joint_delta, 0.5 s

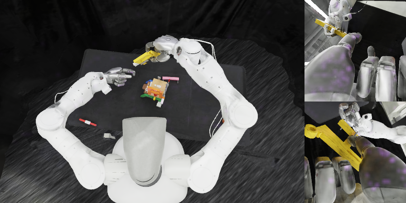R joints 109 -37 -2 78 -64 24 6, 523 0 475, -5 56 -83, -89 -40 -21, 9, tips -39 -86 194, -40 -102 194, -24 -78 98, -3 -82 92, 18 -87 80. L joints 102 -51 -36 82 18 37 2, 485 100 333, -30 -92 24, 60 -37 -71, 30, tips -45 74 197, -44 111 197, -25 75 101, -5 78 96, 15 80 86. Camera 42 -27 1288, 30 1 -96, 2 -100 -1

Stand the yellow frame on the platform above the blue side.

R468458510536547447439491t500500500i500500500r500500500 L500500500500500500500503t500500500i500500500l500500500
